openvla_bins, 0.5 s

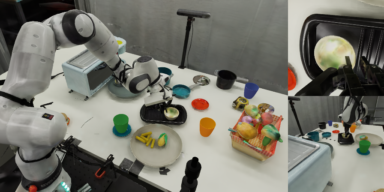R 109 79 1210, 31 72 62, -95 24 19, 22. Camera 891, 0 -76 -64

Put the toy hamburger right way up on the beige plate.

78 120 116 129 124 134 215
